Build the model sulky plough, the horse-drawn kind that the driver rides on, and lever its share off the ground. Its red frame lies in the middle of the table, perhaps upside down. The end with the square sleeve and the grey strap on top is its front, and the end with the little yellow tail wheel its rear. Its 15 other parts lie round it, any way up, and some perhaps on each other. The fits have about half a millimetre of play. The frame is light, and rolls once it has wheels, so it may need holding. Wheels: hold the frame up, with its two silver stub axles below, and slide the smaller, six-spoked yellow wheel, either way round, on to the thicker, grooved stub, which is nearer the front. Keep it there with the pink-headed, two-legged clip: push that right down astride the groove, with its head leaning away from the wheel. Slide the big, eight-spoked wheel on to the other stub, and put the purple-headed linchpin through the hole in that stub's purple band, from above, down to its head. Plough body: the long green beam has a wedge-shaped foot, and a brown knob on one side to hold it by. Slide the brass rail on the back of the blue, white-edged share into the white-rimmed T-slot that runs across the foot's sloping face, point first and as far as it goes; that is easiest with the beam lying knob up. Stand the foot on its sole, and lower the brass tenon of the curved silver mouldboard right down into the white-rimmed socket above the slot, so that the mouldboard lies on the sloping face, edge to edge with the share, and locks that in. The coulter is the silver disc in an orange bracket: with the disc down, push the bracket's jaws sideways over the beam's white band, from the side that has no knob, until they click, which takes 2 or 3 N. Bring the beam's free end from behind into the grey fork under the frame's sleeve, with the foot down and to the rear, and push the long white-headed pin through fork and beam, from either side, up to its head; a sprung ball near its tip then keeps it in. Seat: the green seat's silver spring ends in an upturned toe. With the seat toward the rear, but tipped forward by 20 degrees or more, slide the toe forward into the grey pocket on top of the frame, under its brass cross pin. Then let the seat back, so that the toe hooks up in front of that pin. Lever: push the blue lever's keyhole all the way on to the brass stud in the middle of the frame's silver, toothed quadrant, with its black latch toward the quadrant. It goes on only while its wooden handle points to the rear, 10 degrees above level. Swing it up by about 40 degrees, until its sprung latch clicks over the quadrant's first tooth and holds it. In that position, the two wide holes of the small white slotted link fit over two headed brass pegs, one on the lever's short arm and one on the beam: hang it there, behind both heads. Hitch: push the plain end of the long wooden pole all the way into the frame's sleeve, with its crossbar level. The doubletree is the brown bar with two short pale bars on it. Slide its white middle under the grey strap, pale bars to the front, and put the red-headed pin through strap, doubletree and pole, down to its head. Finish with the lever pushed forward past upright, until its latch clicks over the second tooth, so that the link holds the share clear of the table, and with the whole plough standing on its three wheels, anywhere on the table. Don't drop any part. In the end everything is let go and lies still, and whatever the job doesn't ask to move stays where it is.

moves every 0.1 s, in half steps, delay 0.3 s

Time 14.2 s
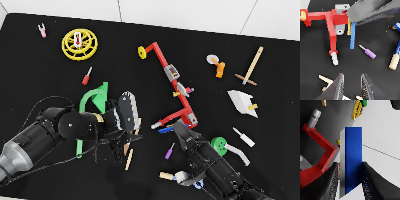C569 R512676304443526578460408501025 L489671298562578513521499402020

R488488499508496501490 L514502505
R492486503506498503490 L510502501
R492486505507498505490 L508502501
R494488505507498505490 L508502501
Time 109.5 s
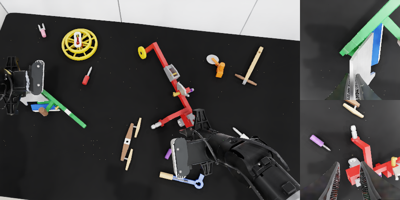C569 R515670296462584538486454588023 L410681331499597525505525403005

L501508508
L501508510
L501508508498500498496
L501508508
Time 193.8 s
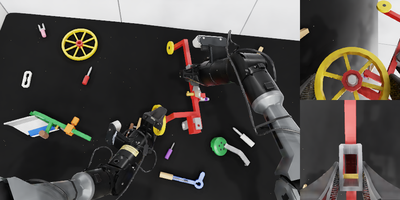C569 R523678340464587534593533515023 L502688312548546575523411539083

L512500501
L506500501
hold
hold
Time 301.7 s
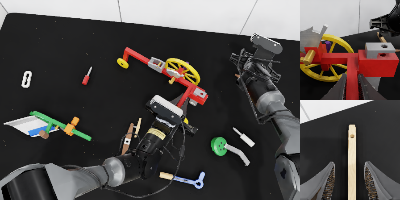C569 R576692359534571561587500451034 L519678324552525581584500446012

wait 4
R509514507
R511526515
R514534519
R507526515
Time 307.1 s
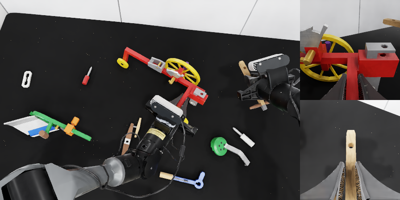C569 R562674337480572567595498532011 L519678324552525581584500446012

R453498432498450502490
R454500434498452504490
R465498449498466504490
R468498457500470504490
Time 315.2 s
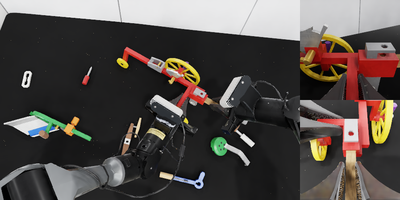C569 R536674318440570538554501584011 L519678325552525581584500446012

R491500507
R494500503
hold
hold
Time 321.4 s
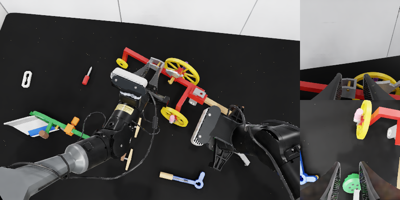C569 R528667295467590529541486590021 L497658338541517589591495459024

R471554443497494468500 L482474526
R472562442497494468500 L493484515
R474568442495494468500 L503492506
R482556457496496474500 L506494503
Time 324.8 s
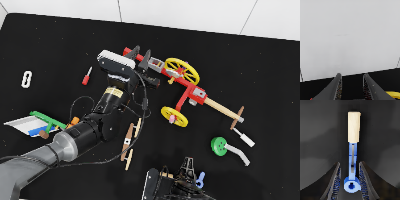C569 R516695270509597523520475595021 L492652345540515591592494461024

R499516510
R499516510
R499516510
R499512508
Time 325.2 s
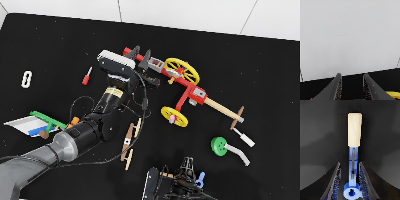C569 R516698271508597524520475595021 L492652345540515591592494461024

R499506506
R499502506
R499500506
R499500506
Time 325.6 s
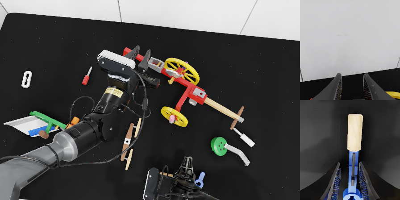C569 R516701272508597524520475595021 L492652345540515591592494461024

hold
hold
hold
R500500500500500500479
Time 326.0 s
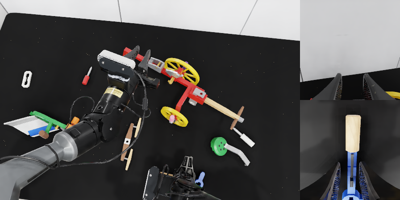C569 R516701272507597524521475594021 L492652345540515591592494461024

R500500500500500500479
R500500500500500500492
R500500500500500500492
R500500500500500500492
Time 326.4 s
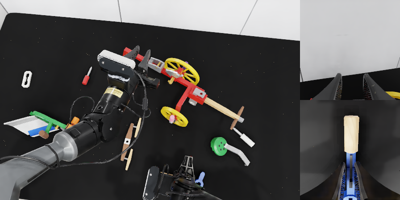C569 R516701273507597525522475594009 L492652345540515591592494461024

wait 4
R500480500 L503472490511510491506
R500460500 L506446477521520484506
R511456493490502505492 L512436459524530480500
R523458486479504510492 L517434444524538478500
R528470477468506519492 L522448432516542480500
R526476473462506526491 L527460423510546483500
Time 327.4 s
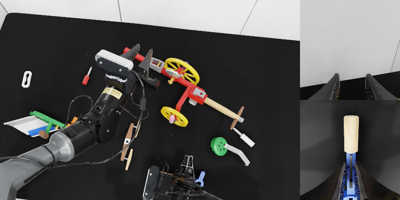C569 R516700273507597525521474594009 L492649345544510589590493456030

R514474475465504533491 L528474417505548486500
R508470473468502539491 L528486411501550488500
R498464480476502544491 L523500405495550492500
R493460487482502548491 L521508404490550497500
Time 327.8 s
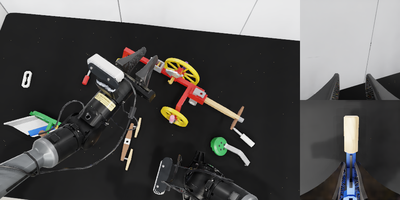C569 R521695271498600508528492596009 L496639334565495576575488435030

R491468489489500535491 L514508430492534499500
R488464497495500535491 L510516431490532501500
R486456503500500538491 L507522423486534503500
R488460503501500532491 L504520435488530503500
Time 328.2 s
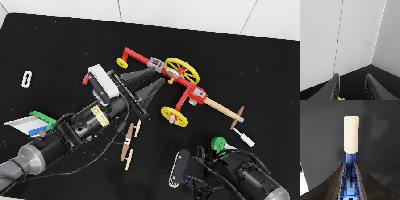C569 R522690270475597497531511594009 L500639320583494556554483418030

R487456507505500536491 L501526430484530505500
R487450513510502537491 L499532424483532508500
R487454511509500533491 L498528434482526506500
R488448517515502535491 L496534432481528510500
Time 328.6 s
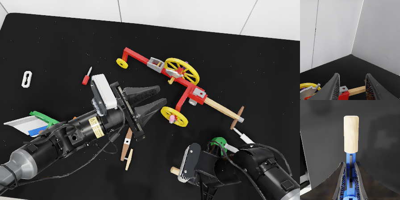C569 R521686272460592497531516594009 L502641311590499543542479412030

R492440523519504536491 L491540427479528512500
R494450517517502531491 L492532440483522510500
R492444525521502530491 L494520462490512505500
R493436533527504534491 L496506482496506500500
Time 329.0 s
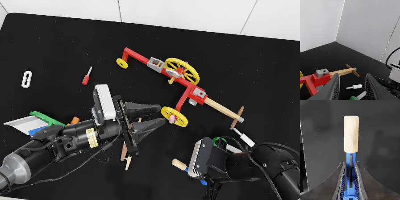C569 R520680276444583505531516594009 L501646300596507527528472408030

R478430542531508533491 L497502490
R466434543529508531491 L497500490
R462444542527510526491 L497500492
R471458531520506516491 L499500494
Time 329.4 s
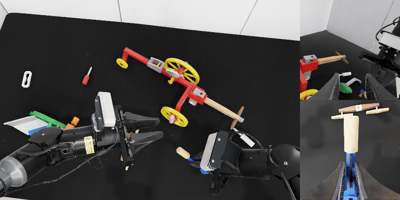C569 R521672282432572517534510594009 L501649295597512520523468408030

R474462525515506515491
R478464522513506513491
R478464522513506513491
R480466520513506511491
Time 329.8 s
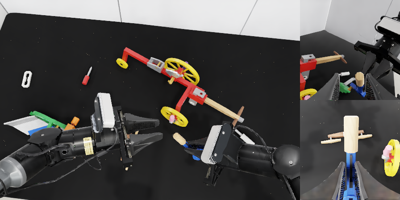C569 R517666288426561529539503592010 L501649294597512519522468408030

R482468518513504511491
R483470516511502509491
R483470516511502509491
R483472514511502509491
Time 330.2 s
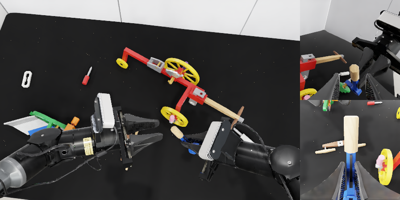C569 R515663291425557534542501591010 L500649294597512519522467408030

R485472515511502509491
R487476511509500507491
R488482505505500506491
R488484503
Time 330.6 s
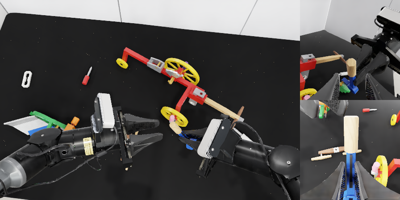C569 R514661294424553539545498589010 L500649294597512519522467408030

R490484503
R490484503
R490484503504498504491
R492486501
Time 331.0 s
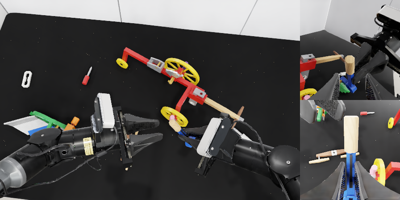C569 R513660295424551540546497589010 L500649294597512519522467408030

R494490501
R498494500
hold
hold
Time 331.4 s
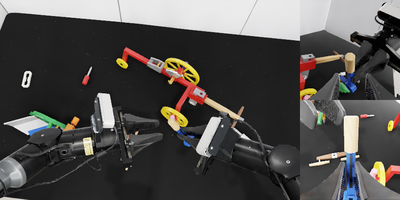C569 R512659295424550541546497589010 L500649294597512519522467408030

hold
hold
L514504505
L527506508
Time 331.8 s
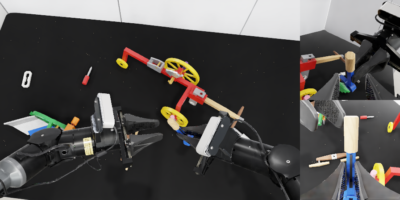C569 R512659295423550541545497589010 L500649294597512519522467408030

L533506511500500498500
L529506511
L525506514
L523506512
L523506512
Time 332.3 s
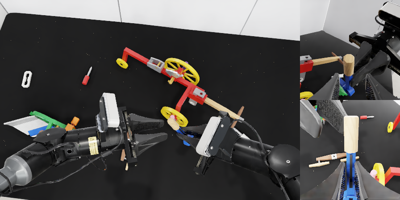C569 R512659295423550541545497589010 L504650294598510518521465408030

L517506510
L517506510
L519506510
L521506510
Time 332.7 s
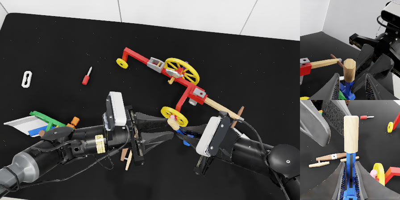C569 R512659295423550541545497589010 L507650295598510518521465408030

L517506508
L511504507
L507504507
L505504508
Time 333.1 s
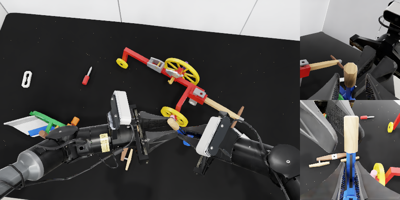C569 R512658295423550541545497589010 L509650296598510518521465409030

L505504506
L505504506
L505504506
L504504504
hold
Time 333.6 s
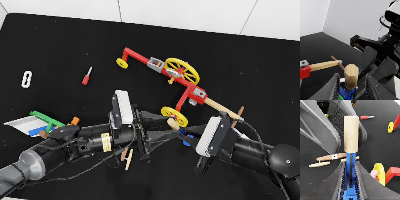C569 R512658295423550541545497589010 L509650296598510519521466408030

hold
hold
L500498500500500500470
L500500500500500500470
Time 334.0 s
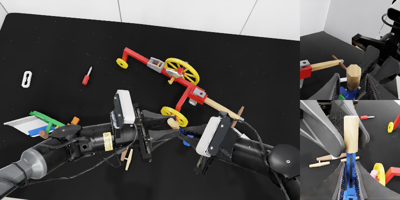C569 R512658295423550541545497589010 L510651297598511519522467408030

L500500500500500500485
L498500500500500500488
L498500500500500500488
L498500500500500500488
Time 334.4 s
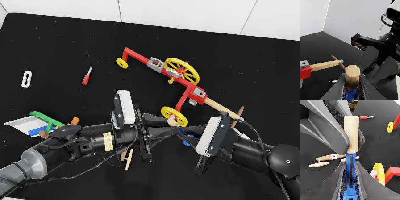C569 R512658295423550541545497589009 L510651297598511519521467408013

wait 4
R500500500500500500514
R500500500500500500512
R500500500500500500509
hold
hold
hold
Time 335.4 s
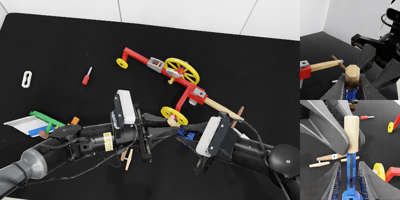C569 R512658295423550541545497589021 L510651297598511519521467408014

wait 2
R508496495
R515490493
R521488488
R521492488
R519496488
R517498490
